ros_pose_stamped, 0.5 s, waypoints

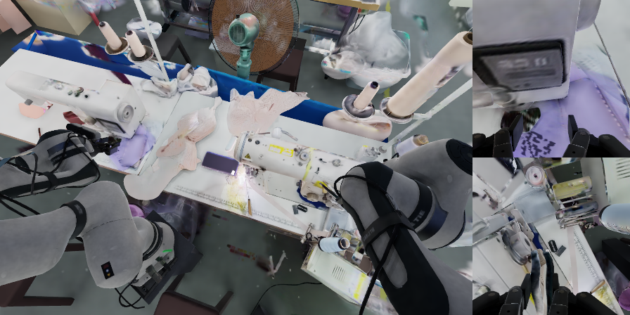R 468 -127 264, 0 12 -99, -98 17 2, 28. L 176 749 64, 66 21 -73, 27 -96 -4, 58. Camera 134 23 920, 34 26 -91, 61 -79 0
right_pose: {position: {x: 0.4684, y: -0.1274, z: 0.2642}, orientation: {x: -0.641, y: 0.765, z: 0.046, w: 0.041}}
right_gripper: {position: 0.0284}
left_pose: {position: {x: 0.1757, y: 0.7487, z: 0.0635}, orientation: {x: -0.921, y: -0.119, z: -0.365, w: 0.067}}
left_gripper: {position: 0.0579}

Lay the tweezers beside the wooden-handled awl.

right_pose: {position: {x: 0.3807, y: -0.0091, z: 0.1404}, orientation: {x: -0.666, y: 0.742, z: 0.057, w: 0.037}}
right_gripper: {position: 0.0001}
left_pose: {position: {x: 0.1758, y: 0.7487, z: 0.0635}, orientation: {x: -0.921, y: -0.119, z: -0.365, w: 0.067}}
left_gripper: {position: 0.0582}
